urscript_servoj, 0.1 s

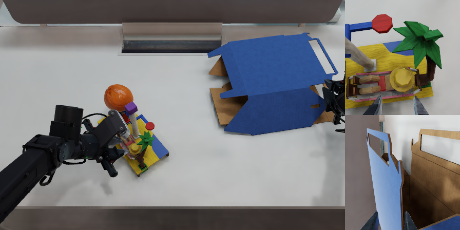R joints -21 125 83 16 -28 77, 583 -439 104, 90 16 -41, -40 -7 -91, 27. L joints -10 91 60 -24 31 41, 373 150 117, 37 -59 -72, -86 -51 -2, 32. Camera -3 10 867, 53 1 -85, 1 -100 -1
servoj([-0.3662, 2.1745, 1.4412, 0.2846, -0.4942, 1.3425]) # right
rq_move(176) # right
servoj([-0.1761, 1.5956, 1.0518, -0.4160, 0.5460, 0.7181]) # left
rq_move(161) # left

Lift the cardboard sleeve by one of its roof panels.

rq_move(174) # right
servoj([-0.1763, 1.5946, 1.0544, -0.4262, 0.5599, 0.7265]) # left
rq_move(163) # left
